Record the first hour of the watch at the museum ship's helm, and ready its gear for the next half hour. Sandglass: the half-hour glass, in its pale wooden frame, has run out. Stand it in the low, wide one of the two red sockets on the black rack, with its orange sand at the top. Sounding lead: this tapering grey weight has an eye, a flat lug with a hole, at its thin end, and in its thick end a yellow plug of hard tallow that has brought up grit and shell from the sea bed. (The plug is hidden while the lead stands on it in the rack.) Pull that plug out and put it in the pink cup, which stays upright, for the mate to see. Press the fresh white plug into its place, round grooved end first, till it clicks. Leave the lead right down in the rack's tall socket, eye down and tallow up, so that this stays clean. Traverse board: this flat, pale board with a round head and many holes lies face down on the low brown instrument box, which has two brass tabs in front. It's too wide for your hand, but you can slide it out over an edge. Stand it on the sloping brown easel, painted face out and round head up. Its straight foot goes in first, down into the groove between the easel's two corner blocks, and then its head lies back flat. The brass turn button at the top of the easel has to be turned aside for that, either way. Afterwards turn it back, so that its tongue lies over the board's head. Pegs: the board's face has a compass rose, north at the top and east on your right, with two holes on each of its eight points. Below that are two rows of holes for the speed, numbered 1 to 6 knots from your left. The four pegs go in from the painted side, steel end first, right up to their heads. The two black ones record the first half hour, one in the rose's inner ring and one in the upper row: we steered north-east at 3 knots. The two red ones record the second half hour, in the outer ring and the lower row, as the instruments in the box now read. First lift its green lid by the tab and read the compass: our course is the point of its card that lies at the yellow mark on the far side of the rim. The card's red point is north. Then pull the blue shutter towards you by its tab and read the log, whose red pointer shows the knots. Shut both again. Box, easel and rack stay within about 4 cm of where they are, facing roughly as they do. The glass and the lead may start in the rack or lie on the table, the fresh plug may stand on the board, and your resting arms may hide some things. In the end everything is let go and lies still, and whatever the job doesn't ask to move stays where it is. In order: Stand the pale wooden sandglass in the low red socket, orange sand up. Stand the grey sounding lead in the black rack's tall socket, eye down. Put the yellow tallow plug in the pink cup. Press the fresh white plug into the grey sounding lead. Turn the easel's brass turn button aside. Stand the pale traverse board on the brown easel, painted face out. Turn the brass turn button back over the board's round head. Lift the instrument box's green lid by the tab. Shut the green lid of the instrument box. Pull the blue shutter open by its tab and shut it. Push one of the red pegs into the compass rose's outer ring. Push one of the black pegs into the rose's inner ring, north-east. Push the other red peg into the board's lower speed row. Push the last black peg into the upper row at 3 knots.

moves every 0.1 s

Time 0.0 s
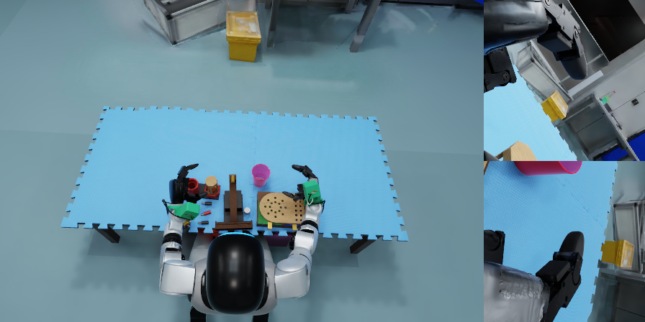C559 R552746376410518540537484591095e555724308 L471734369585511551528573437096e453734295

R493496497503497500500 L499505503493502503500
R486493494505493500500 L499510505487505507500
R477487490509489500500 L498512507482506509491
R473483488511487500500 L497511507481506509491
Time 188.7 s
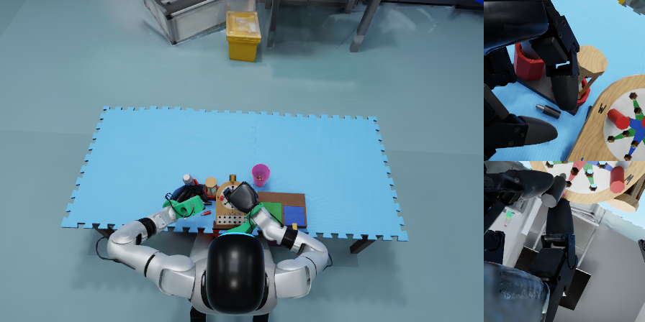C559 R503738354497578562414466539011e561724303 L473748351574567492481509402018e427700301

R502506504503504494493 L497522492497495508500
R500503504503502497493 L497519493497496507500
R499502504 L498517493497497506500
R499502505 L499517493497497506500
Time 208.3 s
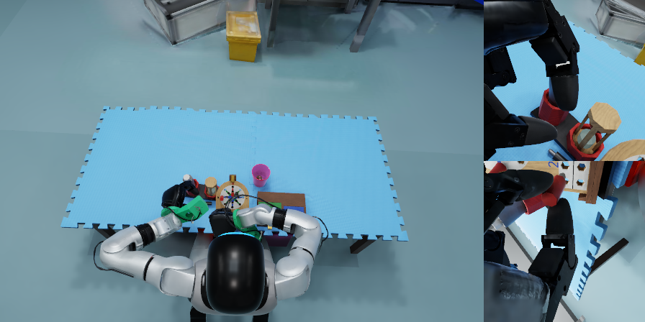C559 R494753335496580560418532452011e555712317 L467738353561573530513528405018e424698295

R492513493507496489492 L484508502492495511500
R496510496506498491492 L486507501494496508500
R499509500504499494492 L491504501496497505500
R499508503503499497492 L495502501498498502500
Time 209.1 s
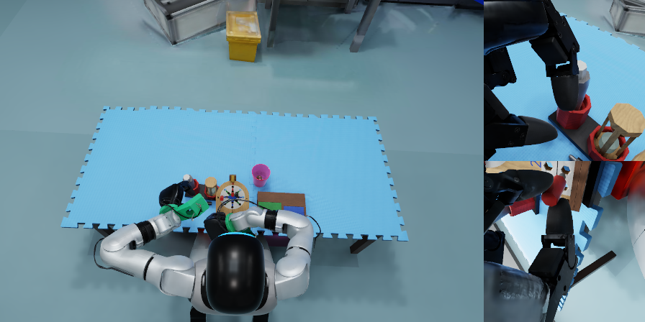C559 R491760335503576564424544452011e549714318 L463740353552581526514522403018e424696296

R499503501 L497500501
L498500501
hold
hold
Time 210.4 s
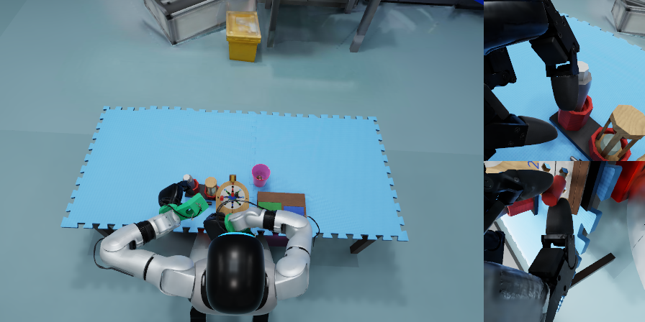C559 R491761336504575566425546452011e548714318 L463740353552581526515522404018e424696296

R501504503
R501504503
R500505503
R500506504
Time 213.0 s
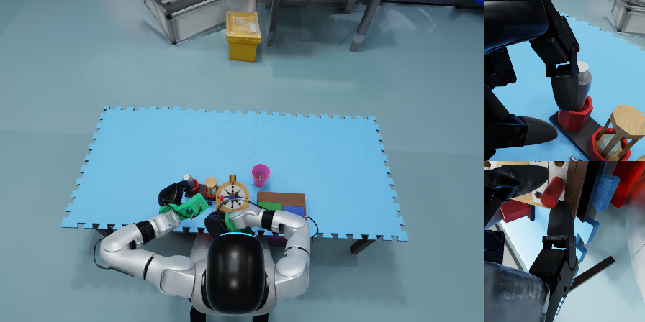C559 R491764338503575566425545452018e547715318 L463740353552581526515522404018e424696296

R500500500500500500505
R500500500500500500505
R500500500500500500505
R500500500500500500505
R500500500500500500505
R500493494500500500505
R500487489500500500505
R501480485499500502505
R502478485497501503505
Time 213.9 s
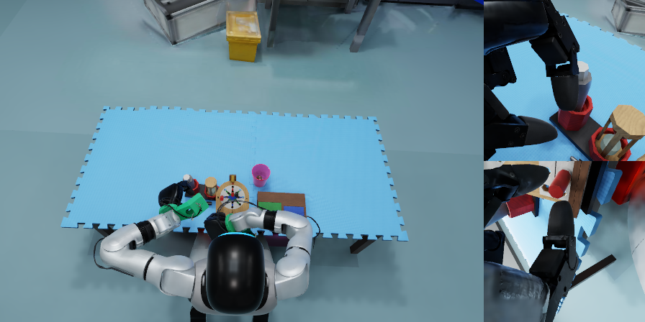C559 R492760336504574567425546453019e549714318 L463740353552581526515522404018e424696296

R507476491494502507505
R510475496492503510505
R515471500490504514505
R515467498488504517505
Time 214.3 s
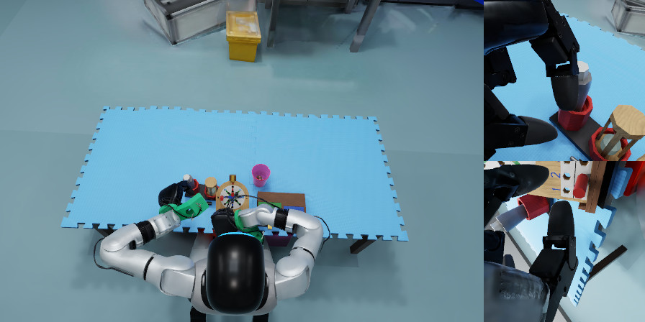C559 R497752335499579561418534454019e557711316 L463740353552581526515522404018e424696296

R513461497487504518505
R509457497487504519505
R502469497491502514505
R500468498491502513505 L504514501499501505496
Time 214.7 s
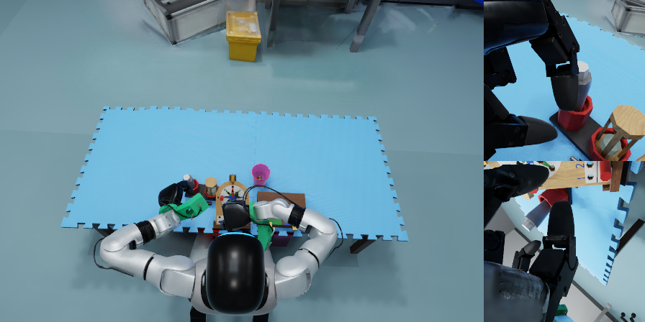C559 R501741335487585551411513456019e565706313 L463740353551582526514522403018e425697297

R499463498491503514505 L509528502498502511500
R501466499492503512505 L508528502499503512500
R500464498491503513505 L503529503499502514500
R500461498490503514505 L503531505499502515500
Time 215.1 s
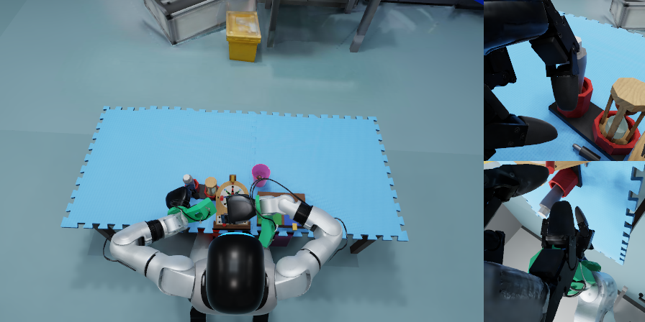C559 R501730335477587544409497459019e568703312 L467750354542588523508521403018e428703302

R501466499492503513505 L505527504499502512500
R501464499491503514505 L499524507499501512495
R502463499491504514505 L496521510499501510495
R502468499493503511505 L498517508499501508500
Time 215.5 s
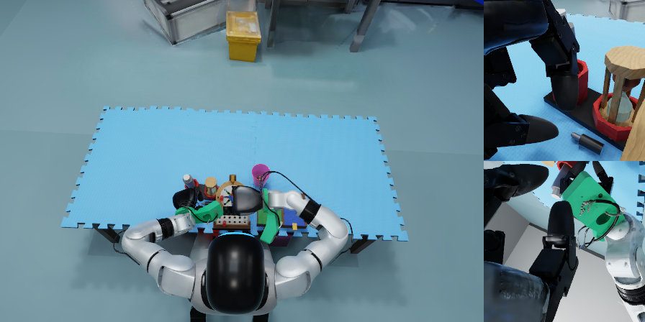C559 R502719335467587537409480464019e570700310 L468759356532593521504520402015e434709307

R500481500496502507500 L497516508499501508500
R499491500498501503500e500503499 L500516508499501508500
R500495501 L501517510499501508500
R500496500 L499515509498501507500
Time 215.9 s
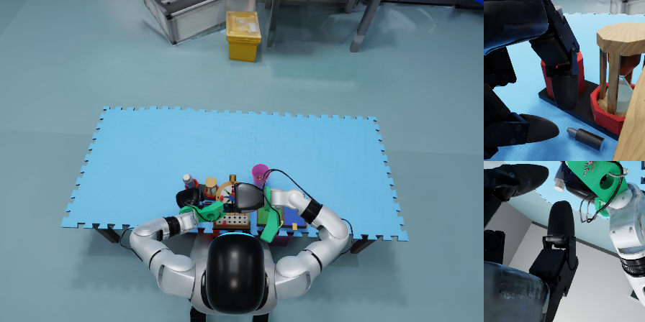C559 R502717335464586536409477466019e570700310 L469764359524595519502519402015e438712309

R501496501 L498509506499501505500
R501497500 L498508504500501504500
R501498500 L500508503
L501509503
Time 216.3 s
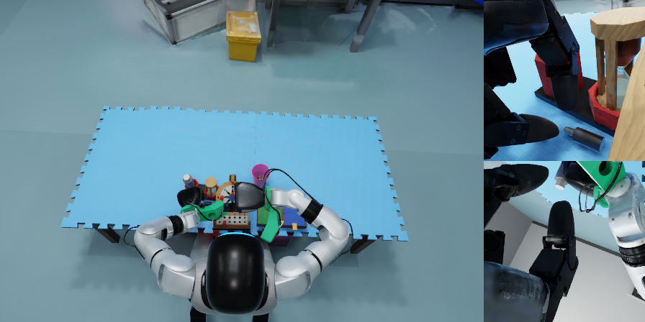C559 R502716335463586536409476466019e571700310 L468767361521596519501519402015e440713311

L500509502499501502500
L500510501
L500510501
L500507501
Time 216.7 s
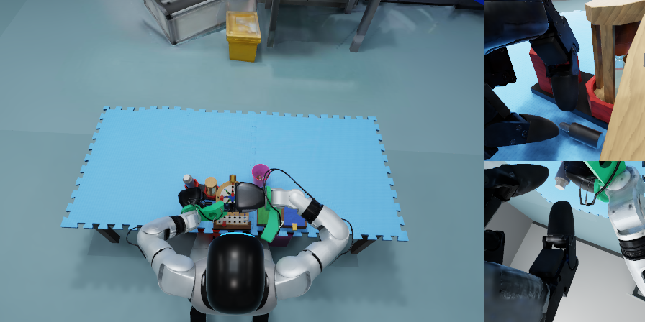C559 R502716335464586536409476466019e571700310 L468769362520596519501519402015e442714311

L500504499
L500503498
L500503497
L500503497
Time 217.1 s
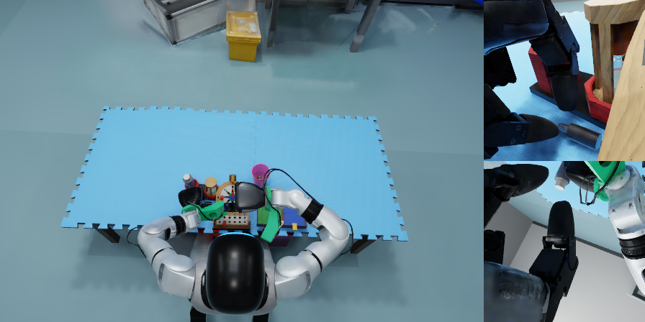C559 R502716335464586536409476466019e571700310 L469770362520596519501519402015e442715311

L500503498
L500502499
hold
hold
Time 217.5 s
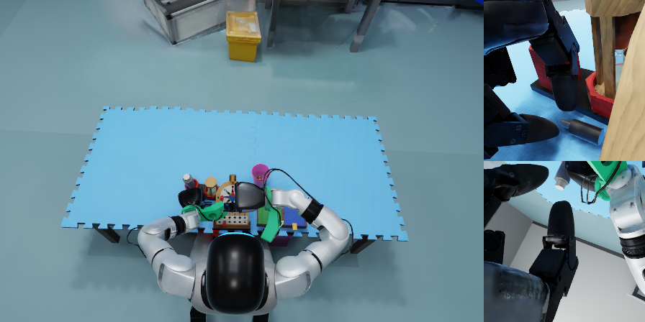C559 R502716335464586536409476466019e571700310 L468770362519596518500518402015e442715311

hold
L501504500500500501500
L500507500
L500506501
L498504501
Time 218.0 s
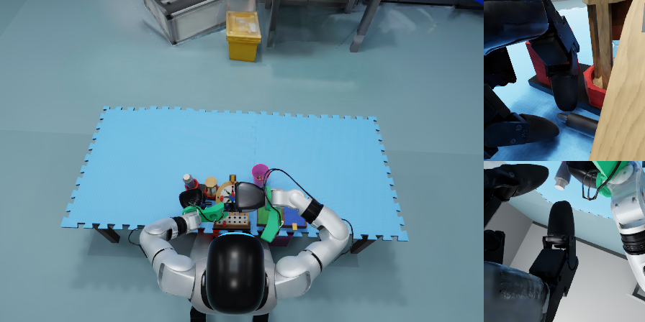C559 R502716335464586536409476466019e571700310 L469772362519597518500518402015e443716311

L499503501
L499504501
L500504501
L500505500500499500487
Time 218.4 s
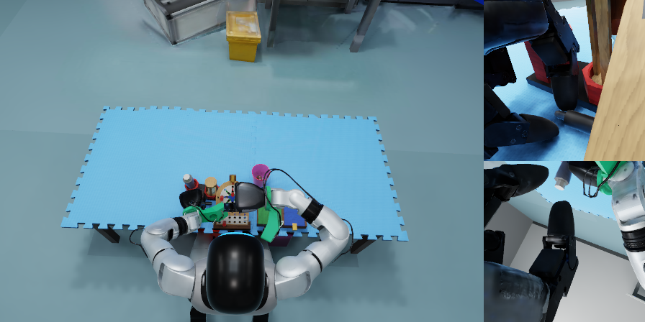C559 R502716335464586536409476466019e571700310 L469774362518597518500518402012e444717311

L499506500500499500487
L499504500500499500492
L499502500
L499502499
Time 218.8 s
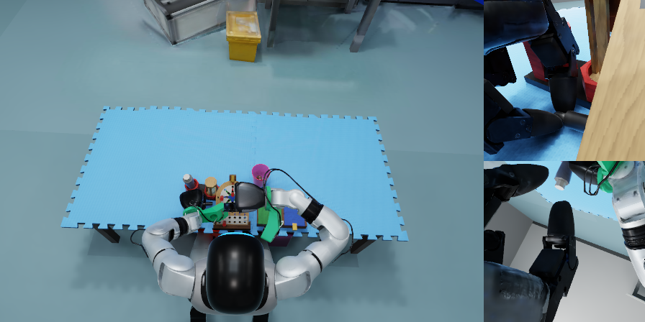C559 R502716335464586536409476466019e571700310 L469774362519596519501519402004e444717311

L499502498
L499502498
L499502498
L499502498
L499502498
L499502499
L499502499
L499502499
L499502498
L499502498
L499502499
L499502499
L499501499
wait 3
R497504507499500506509 L499491498500501500499
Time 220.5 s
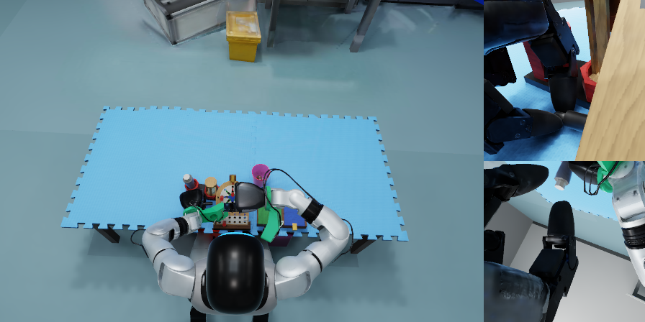C559 R502716335463586535409474466020e570700310 L469774362518596519501519402004e444717311

R494507515499501511509 L499481497
R491513518500502510508 L500478497501504498499
R490516516501502507507 L504476500504506495499
R493512509501501503506 L503478501505507494499
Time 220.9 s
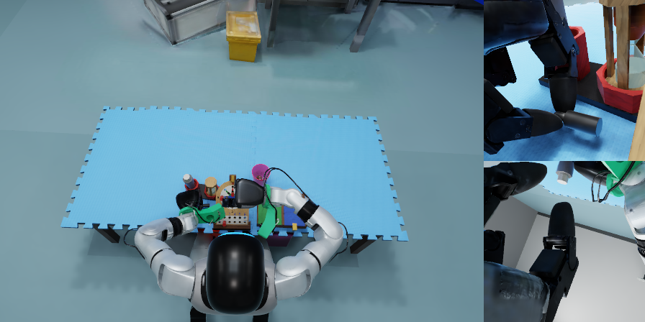C559 R499720340454582535412464468023e568704311 L466770359520597515499515401004e439713310

R497508505500501500506 L504478500505507493499
R499502502501500500505 L503477499505509493499
R498501500501499500505 L503475499506510493499
R498500499501499500505 L504472498506512492499
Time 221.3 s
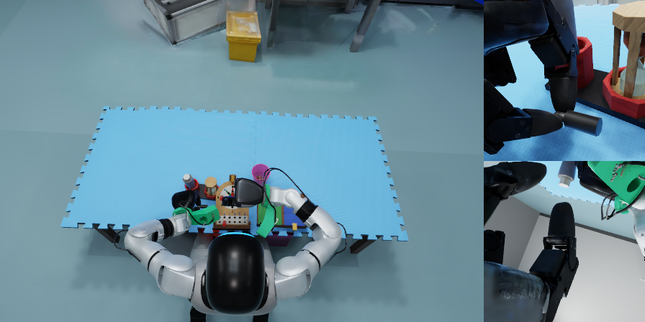C559 R499721341454582535412464469024e567705311 L465766356527595513494516401004e434709307

R498500499501499500505 L506469497506513490499
R499500499501499500505 L509464495506516488499
R499499499501499500505 L513460493506519486499
R499499499500500500505 L521459493507521485499
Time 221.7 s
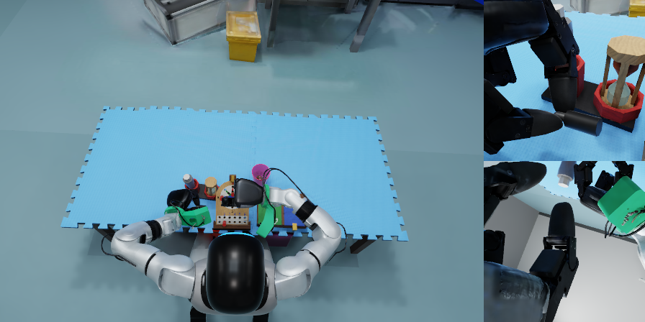C559 R499721341454582535412464468024e567705311 L465757352542591509479519404004e428702302

R499499499500500500505 L527460494507521485499
R500500500500500500505 L532461496506521485499
R500500500499500500505 L532461498506521485499
R500500500499500500505 L533461500507521485499
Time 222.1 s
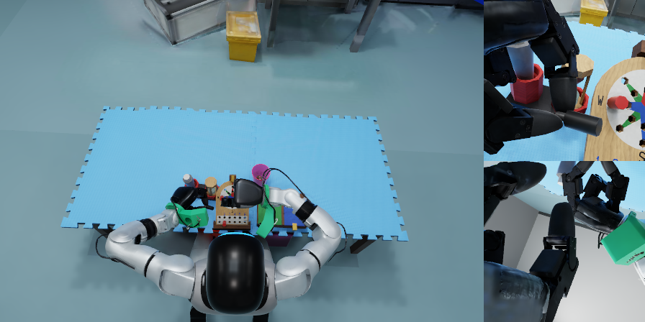C559 R499721340454582535412464468024e567705311 L474748349555583500463524410004e426698301

R500500500499500500505 L533461500507520485499
R500500500500500500505 L531463501507518486499
R500500500500500500505 L529466501506516487499
R500500500500500500505 L524471502506513489499
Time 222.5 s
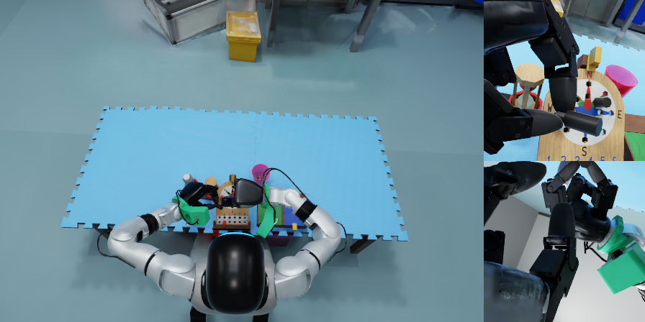C559 R499721340454582535412464468024e567705311 L484739347566574487448533421004e428698303

R500500500500500500505 L516477503505508492499
R500500500500500500505 L514479504505506493499
R500500500500500500505 L513480504505505493499
R500500500500500500505 L514480505505505493499
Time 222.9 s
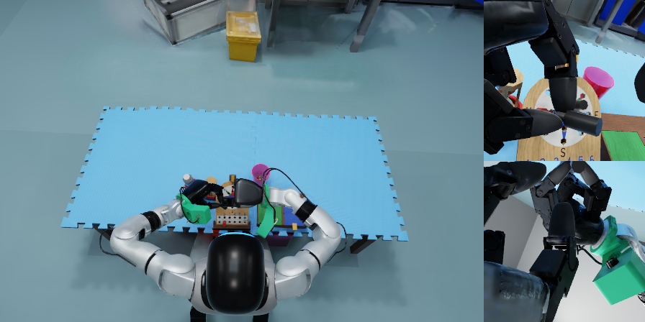C559 R499721340454582535412464468024e567705311 L488736347569570482444536426004e429699305

R500500500500500500505 L512481505504505494499
R500500500500500500505 L511481505504504494499
R500500500500500500505 L510482505504504494499
L510482504505503494499
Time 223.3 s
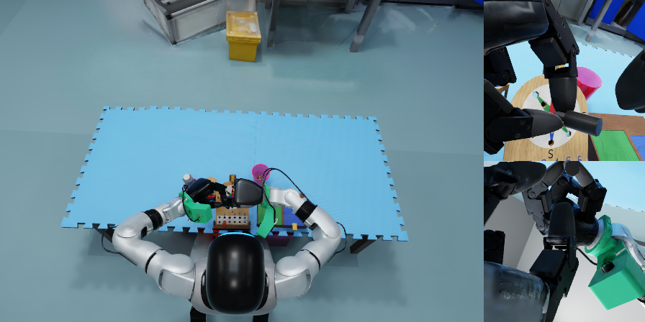C559 R499721340454582535412464468024e567705311 L491734347570568479441538429004e430699306

L511482505505503494499
L508483505505502495499
L506484505504501496499
L503486505504500496499
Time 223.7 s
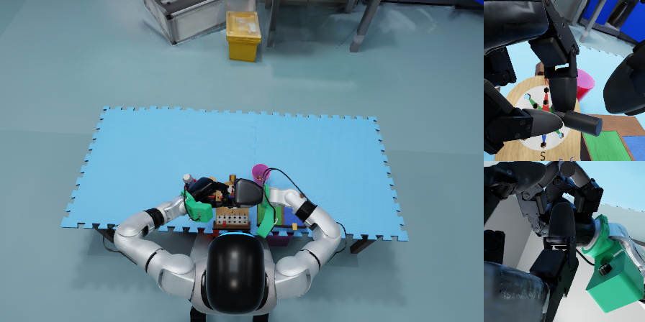C559 R499721340454582535412464468024e567705311 L493733347571567478440539430004e430700307

L503486505504500496499e500502499
L503487505504500496499
L503487505504500497499
L503491503503500498499
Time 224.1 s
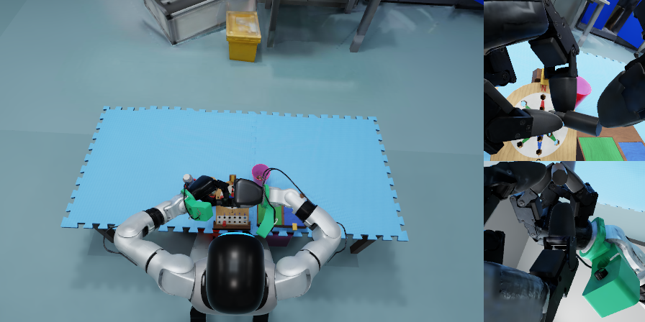C559 R499721340454582535412464468024e567705311 L493731348572566479441542431004e430700306

L502495501
L501496501
hold
hold
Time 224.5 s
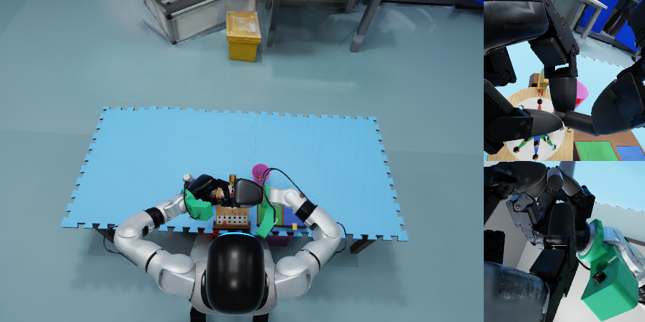C559 R499721340454582535412464468024e567705312 L494729348573565480442544431004e430700306

hold
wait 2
R499503502498500500500
R498505503497500500500
R497508503496499499500
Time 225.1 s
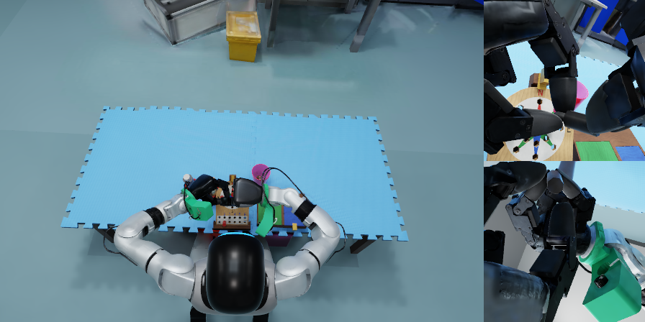C559 R498722341454582534412464469024e566706312 L494729348573565480442544431004e430700306

R497508503496499500500
R498506502497499500500
R499505502497500500500
R499504501497499499500
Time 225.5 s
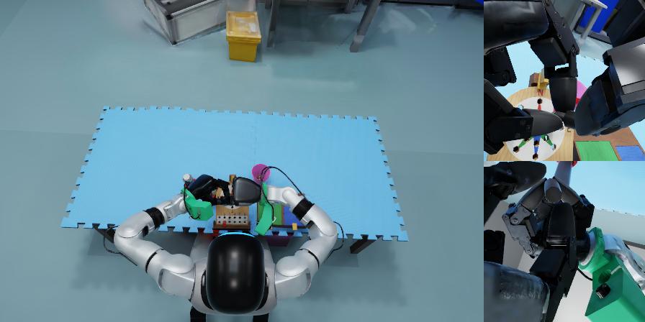C559 R498724342455584530412463470024e565706313 L494729348573565480442544431004e430700306

R498502500
hold
R499500500500500501473
R500500500500500501473
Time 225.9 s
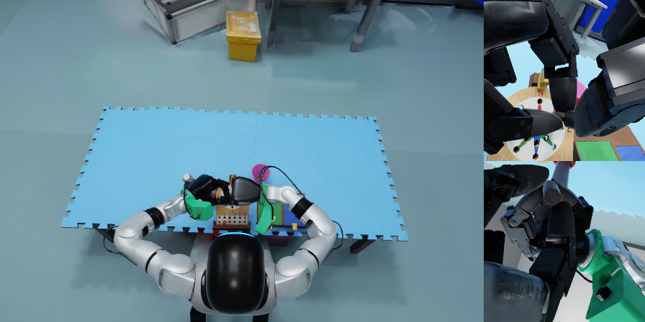C559 R498725342455585528412463470015e564706314 L494729348573565480442544431004e430700306

R500500500500500500482
R500500500500500500492
R500500500500500500492
R500500500500500500492
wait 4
L500500500501500500522
L500500500500500500522
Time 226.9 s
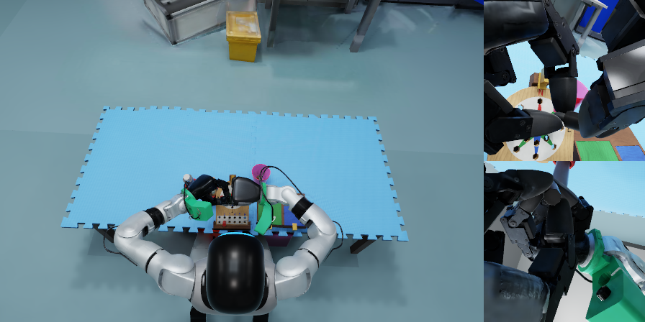C559 R497725342455585528412463470011e564706314 L493729348573565480442544431007e430700306

L500500500500500500517
L500500500500500500512
L500500500500500500509
L500500500500500500507
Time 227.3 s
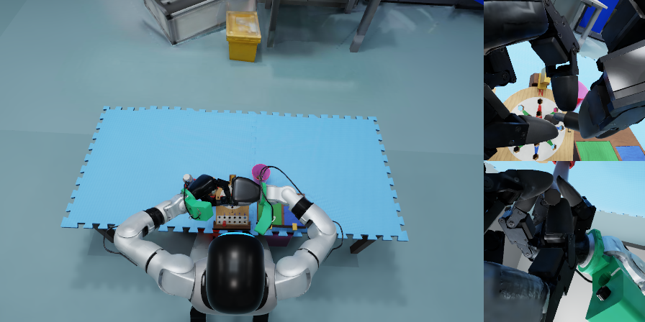C559 R497725342455585528412463470011e564706314 L493729348573565480442544431016e430700306

L500500500500500500506
L500500500500500500505
L500500500500500500505
L500500500500500500505
L500500500500500500505
L500500500500500500505
L500500500500500500505
L493494502500500500505
L486488504
R499515498497505495492 L478486506501497502500
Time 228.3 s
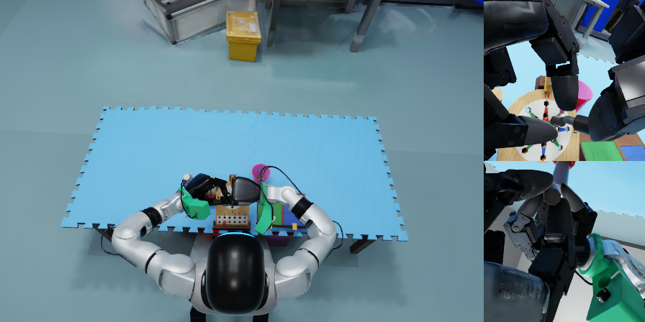C559 R498725342455585528412463471011e564707313 L490728349572566480442543431017e429698305

R499529496495510491492 L475486508501494503500
R498541494493513487492 L476500506501488506500
R498543493493514485492 L480511503500485508500
R498531495495510489492 L488513501500488506500
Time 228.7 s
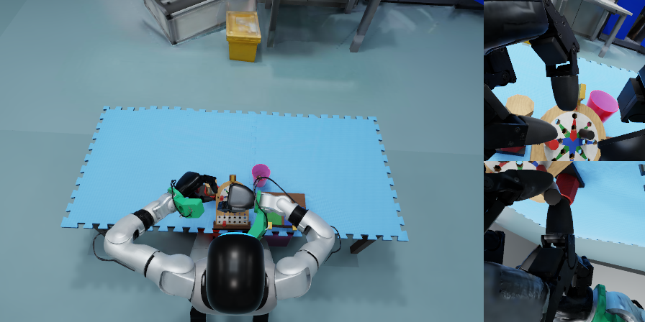C559 R497736341469591526405472485011e564711312 L483727351570570490448541425017e426695301

R499531494495510489492 L488519498500487508500
R499534492494511487492 L487522497500486509500
R499529492495509489492 L488519497500488509500
R500526493497508490492 L489518497500489508500
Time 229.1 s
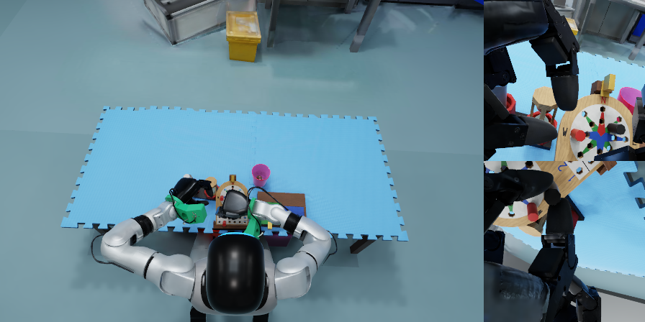C559 R497747339486597522401485501011e562716310 L478734350563578501457536417017e425694299

R500524494497507491492 L489517497500489508500
R499525493497507492492 L489518496500489508500
R499519494498505494492 L492514497500491506500
R500515497500503496492 L492513497500492506500
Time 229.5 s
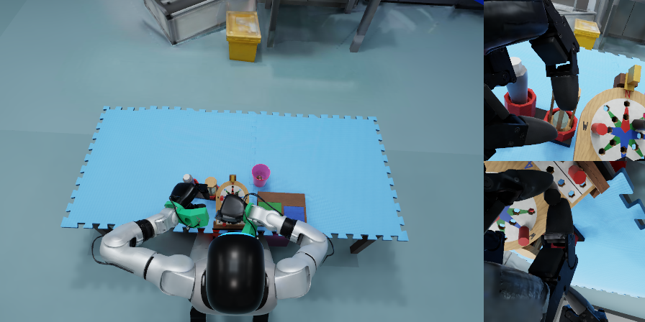C559 R497753337494598519401492509011e560719309 L475738349556582509464534413018e425695298

R500511500 L493512497500493505500
R500509501 L494512497499494505500
R499508501 L494511497499495504500
R499507500500499499492 L495510497500495504500
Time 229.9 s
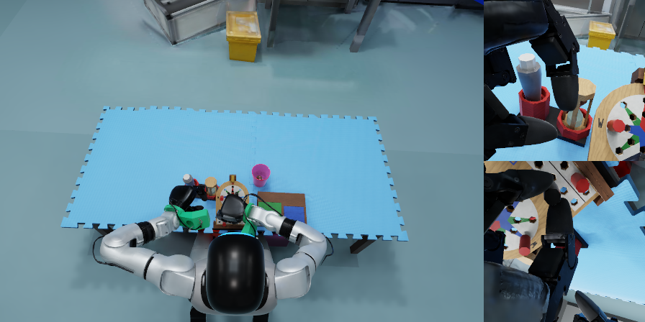C559 R497755339496598519401494511011e560720309 L473741349552585513469532411018e425695298

R498507500 L496510496500495503500
R498507500 L496510496499495503500
R498505500 L498507497499497502500
R498503498 L500505497
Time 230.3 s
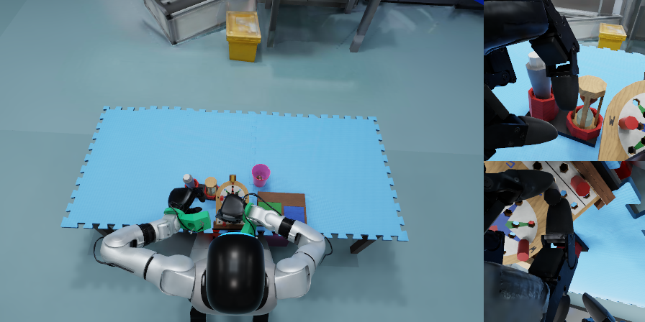C559 R497757340496598518401494512011e559720309 L471743349548586517473532409018e425696297

R498502497 L501504497
R498501497 L501503498
R498501497 L501503498
R498501497 L501504498
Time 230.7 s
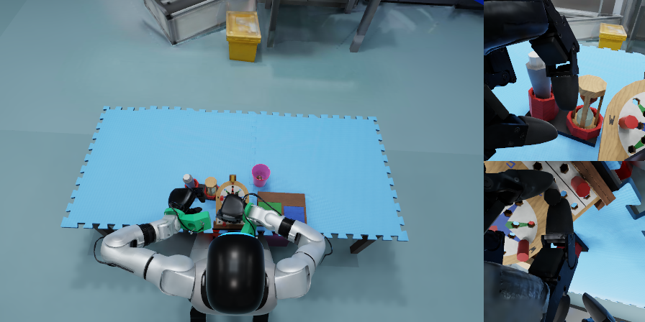C559 R497757339497598518401495511011e559720309 L471743348547586516473532409018e425696298

R498501497 L501503498
R498501498 L500502499
hold
hold
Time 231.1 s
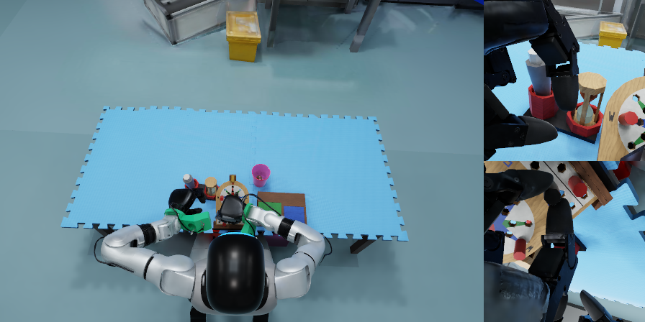C559 R497758339497598519401495510011e558720309 L471744348547587516473531409018e425696298

hold
hold
R500500499
R499500499499501499492
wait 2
R501500501
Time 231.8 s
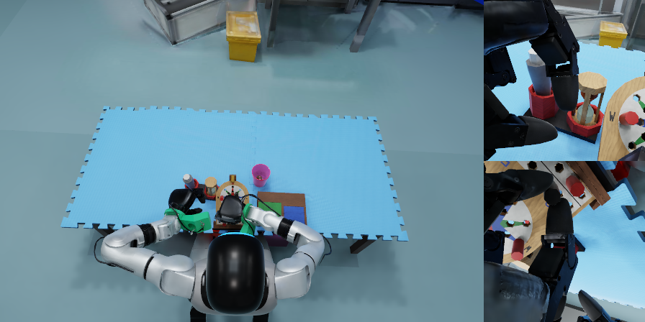C559 R496758339497598518401495510011e558720309 L471744348547587516473531409018e425696298

R501501502
R500502502
R500503503
R500503503
R500502503
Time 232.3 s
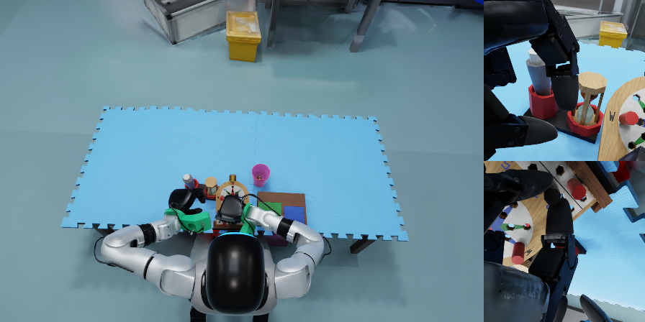C559 R497759339498598518401496511011e558720309 L471744348547587516473531409018e425696298

R500502503
R500502503
R500503504
R500505506
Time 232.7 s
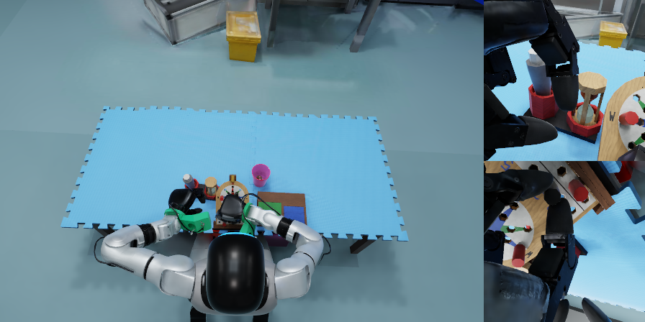C559 R497760340498598518401495511011e557720310 L471744348547587516473531409018e425696298

R499506506
R499507506
R500504504
R500502502
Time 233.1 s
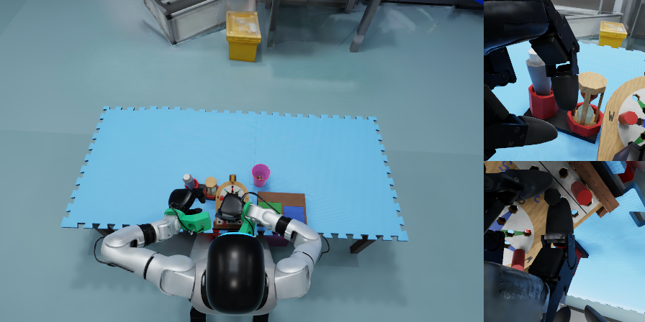C559 R496761342497598518401495511011e556721310 L471744348547587516473531409018e425696298

hold
hold
R500501501500500500518
R500501501500500500518
R500501501500500500515
